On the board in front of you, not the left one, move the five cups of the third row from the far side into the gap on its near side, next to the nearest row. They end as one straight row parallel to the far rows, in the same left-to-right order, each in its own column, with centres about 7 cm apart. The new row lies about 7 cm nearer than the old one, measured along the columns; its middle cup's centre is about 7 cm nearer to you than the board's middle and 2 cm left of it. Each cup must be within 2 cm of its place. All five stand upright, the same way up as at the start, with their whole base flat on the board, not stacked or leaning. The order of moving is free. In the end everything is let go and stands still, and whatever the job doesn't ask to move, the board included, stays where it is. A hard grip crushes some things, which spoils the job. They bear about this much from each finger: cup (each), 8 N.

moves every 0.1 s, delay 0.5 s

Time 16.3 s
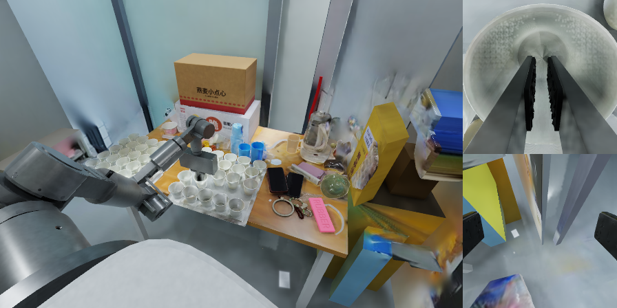C538 R683701287546568557577501436094e599660180 L464686431500600500592500461009e423631371 E540537

L501491501
L501481502
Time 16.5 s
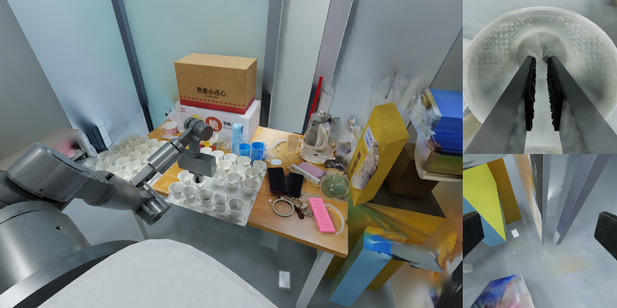C538 R683701287546568557577501436094e599660180 L463686429500600500592500461009e422633370 E540537

L504470505
L507463506
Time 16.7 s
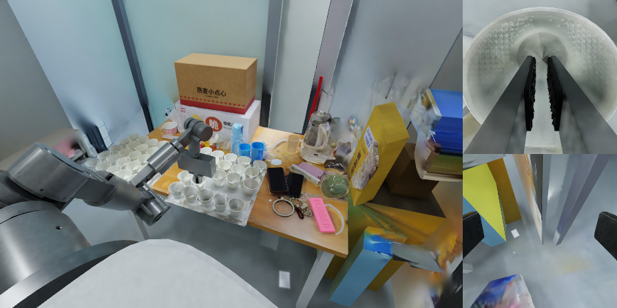C538 R683701287546568557577501436094e599660180 L463686429500600500592500461009e422633370 E540537

L519470509
L531480511
L539489513
